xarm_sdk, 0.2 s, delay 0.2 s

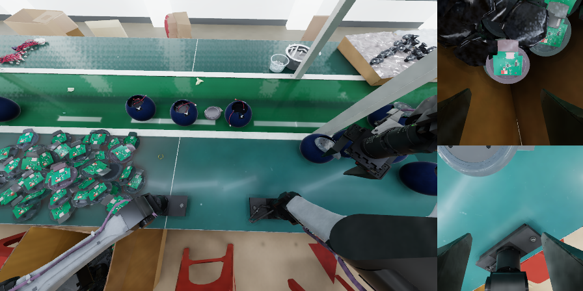R 150 -383 758, 14 -14 -98, -71 -71 0, 76. L -289 522 324, -26 26 -93, 71 70 0, 76. Camera 35 1 1145, 39 1 -92, 3 -100 0
right.set_servo_cartesian([150.4, -383.0, 758.3, 179.9, -11.2, -45.0])
right.set_gripper_position(739)
left.set_servo_cartesian([-288.8, 521.9, 324.0, -179.9, -21.6, 134.5])
left.set_gripper_position(742)

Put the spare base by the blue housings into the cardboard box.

right.set_servo_cartesian([150.6, -383.1, 758.5, 179.9, -11.2, -45.0])
right.set_gripper_position(747)
left.set_servo_cartesian([-277.2, 527.3, 518.4, -180.0, -22.7, 131.3])
left.set_gripper_position(744)
